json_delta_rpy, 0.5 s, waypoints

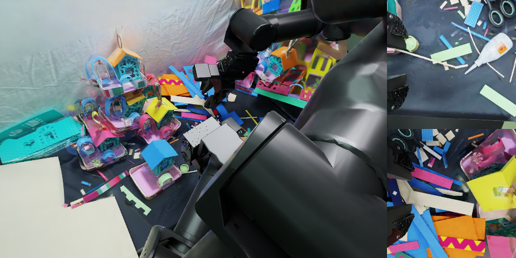R 388 -159 112, 34 5 -94, 84 -48 28, 38. L 211 58 73, 1 -10 -99, -99 12 -3, 40. Camera 46 362 805, 32 -46 -83, -69 -71 13

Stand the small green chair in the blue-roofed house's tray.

{"right": {"position": {"x": 34.4, "y": 21.3, "z": -13.3}, "rotation": {"roll": 5.7, "pitch": -3.5, "yaw": -8.3}, "grip": 0.46}, "left": {"position": {"x": 39.4, "y": -27.7, "z": -22.0}, "rotation": {"roll": 8.4, "pitch": -0.2, "yaw": -10.6}, "grip": 0.46}}
